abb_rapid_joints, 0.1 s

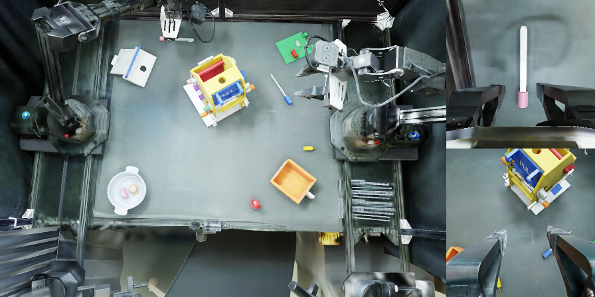R joints -8 -44 28 1 62 0, 36 -196 338, 8 67 -73, 99 -12 0, 40. L joints 48 26 0 2 61 46, 340 172 50, 3 2 -100, -100 1 -3, 36. Camera -267 -11 1064, 19 0 -98, 2 -100 1
T_ROB_R: MoveAbsJ [-8.1,-44.2,28.0,0.6,61.7,-0.2], vmax, fine, tool0;
T_ROB_R: g_MoveTo 40.2;
T_ROB_L: MoveAbsJ [48.0,26.0,0.4,2.2,61.3,45.9], vmax, fine, tool0;
T_ROB_L: g_MoveTo 36.5;

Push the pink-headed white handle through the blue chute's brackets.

T_ROB_R: MoveAbsJ [-7.9,-42.3,27.9,0.2,61.8,0.0], vmax, fine, tool0;
T_ROB_R: g_MoveTo 38.9;
T_ROB_L: MoveAbsJ [48.1,27.5,1.8,2.3,59.9,45.7], vmax, fine, tool0;
